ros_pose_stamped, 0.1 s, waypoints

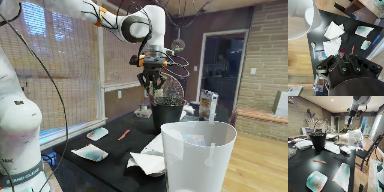R 469 -185 406, 16 15 -98, -40 91 8, 25. Camera -18 -613 530, 70 68 -21, 70 -71 2
pose: {position: {x: 0.4689, y: -0.1852, z: 0.4064}, orientation: {x: -0.199, y: 0.974, z: 0.059, w: 0.093}}
gripper: {position: 0.0255}

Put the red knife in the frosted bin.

pose: {position: {x: 0.4473, y: -0.2376, z: 0.4204}, orientation: {x: -0.197, y: 0.975, z: 0.060, w: 0.080}}
gripper: {position: 0.0000}
